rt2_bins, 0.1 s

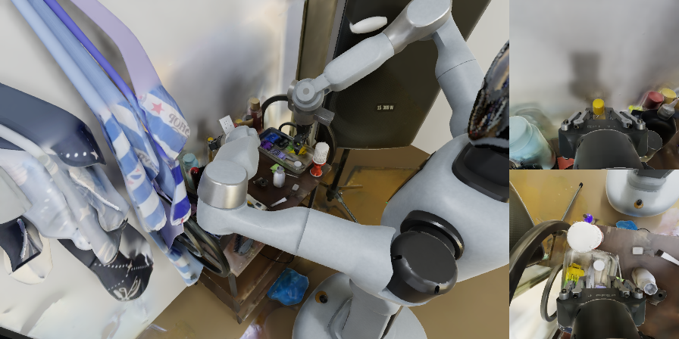R 478 -145 112, 8 -14 -99, -23 96 -16, 39. L 752 68 116, 78 -14 -62, -17 -98 0, 23. Camera 61 533 917, 45 -46 -77, -72 -69 0

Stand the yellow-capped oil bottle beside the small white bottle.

0 128 128 128 128 128 128 158 126 128 132 128 128 128 243
